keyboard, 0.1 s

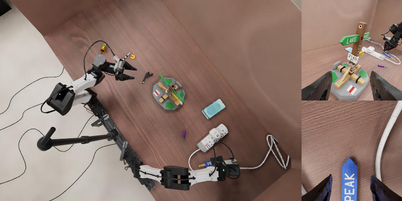R 398 1360 -171, 27 96 7, 24 1 -97, 46. L -92 1179 322, 97 2 -24, -23 -16 -96, 49. Camera 1406, 0 99 15, 100 0 0

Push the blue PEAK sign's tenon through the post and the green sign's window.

R> f2
